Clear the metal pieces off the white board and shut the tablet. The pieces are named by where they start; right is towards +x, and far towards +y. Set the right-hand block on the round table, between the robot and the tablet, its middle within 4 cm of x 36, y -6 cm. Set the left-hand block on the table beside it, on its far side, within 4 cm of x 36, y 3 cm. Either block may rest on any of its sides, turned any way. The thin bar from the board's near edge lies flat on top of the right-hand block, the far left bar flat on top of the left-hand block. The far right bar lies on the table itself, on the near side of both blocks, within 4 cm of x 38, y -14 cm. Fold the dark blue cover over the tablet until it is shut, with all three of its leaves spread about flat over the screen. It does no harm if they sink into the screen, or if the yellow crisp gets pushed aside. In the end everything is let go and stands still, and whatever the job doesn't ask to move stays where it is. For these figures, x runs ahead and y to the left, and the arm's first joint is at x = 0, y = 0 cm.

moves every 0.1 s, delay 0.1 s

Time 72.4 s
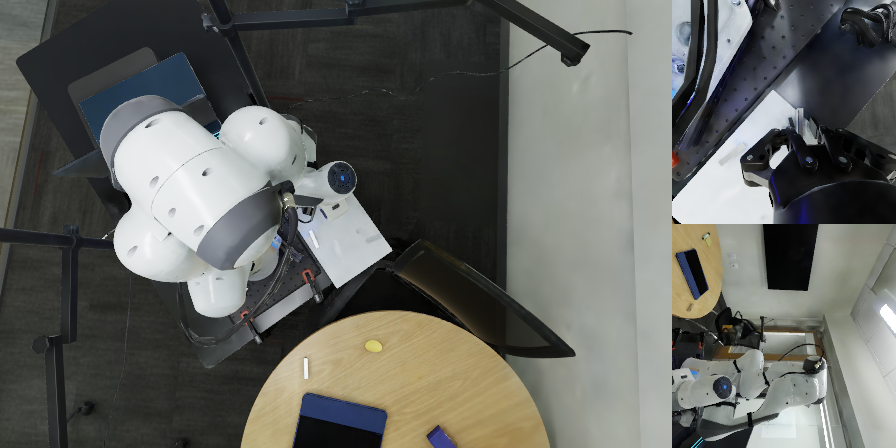C583 R473764304469595508523500597031e458597274

R501499497500500500469
R501499497499500500479
R501499497499500500489
R501499497499500500490
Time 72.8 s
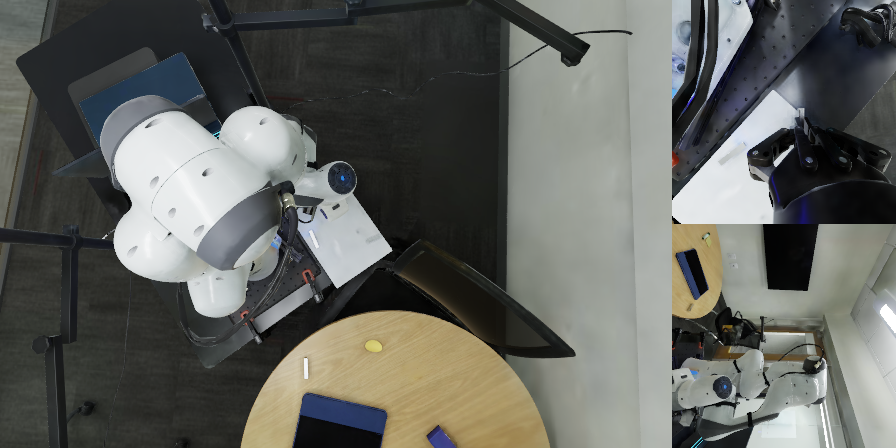C583 R473764304469595508523499597010e458597274

R501499497499501500490
R501499497
R501499497
R501499497
R501499497
R502492497
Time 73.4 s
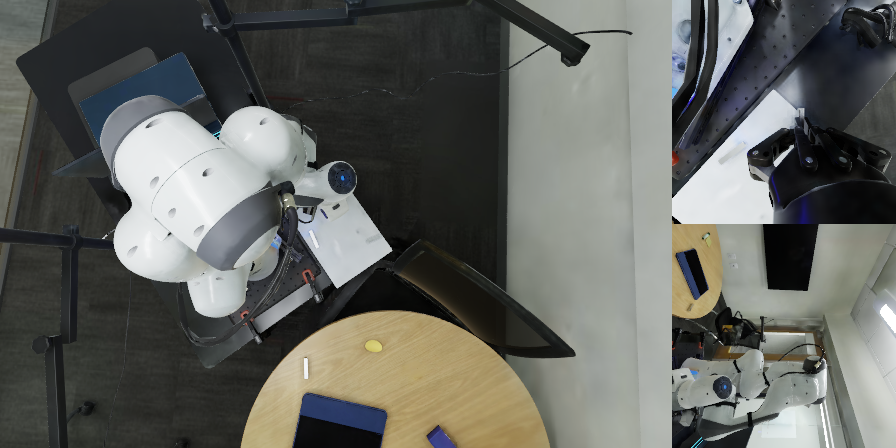C583 R473764304469595508522499598010e457597273

R502486498
R508472492500503500490
R515459487500505500490
R532462467500511500490
